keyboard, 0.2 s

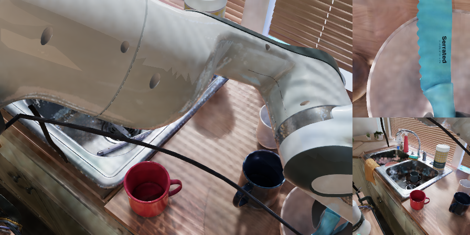R 255 613 248, 0 100 0, 75 0 -66, 25. Camera 716, 0 78 63, 100 0 0

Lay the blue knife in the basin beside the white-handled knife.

> a3 r31 x25
